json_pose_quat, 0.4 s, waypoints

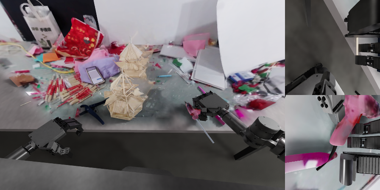R 520 -284 14, 2 1 -100, -100 7 -2, 23, tips -59 -75 128, -67 -110 133, -37 -115 122, -6 -90 64. L 287 389 22, -12 -21 -97, 99 -8 -10, 70, tips -58 73 135, -70 147 128, -53 183 130, -11 105 32. Base. Head 5 50. Camera 61 6 679, 64 7 -77, 9 -100 -1
{"right": {"position": [0.520, -0.284, 0.014], "rotation": [0.012, -0.682, 0.731, -0.001], "gripper": 0.023, "thumb": [-0.059, -0.075, 0.128], "index": [-0.067, -0.110, 0.133], "middle": [-0.037, -0.115, 0.122], "ring": [-0.006, -0.090, 0.064]}, "left": {"position": [0.287, 0.389, 0.022], "rotation": [0.038, 0.727, 0.676, -0.117], "gripper": 0.070, "thumb": [-0.058, 0.073, 0.135], "index": [-0.070, 0.147, 0.128], "middle": [-0.053, 0.183, 0.130], "ring": [-0.011, 0.105, 0.032]}, "base": [0.000, 0.000, 0.000], "head": [0.087, 0.872]}

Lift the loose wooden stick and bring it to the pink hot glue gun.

{"right": {"position": [0.517, -0.286, 0.009], "rotation": [0.008, -0.682, 0.731, -0.001], "gripper": 0.010, "thumb": [-0.059, -0.075, 0.129]}, "left": {"position": [0.294, 0.385, 0.023], "rotation": [0.038, 0.727, 0.676, -0.115], "thumb": [-0.058, 0.074, 0.135], "index": [-0.070, 0.148, 0.128], "middle": [-0.050, 0.177, 0.130]}, "base": [0.000, 0.000, 0.001]}
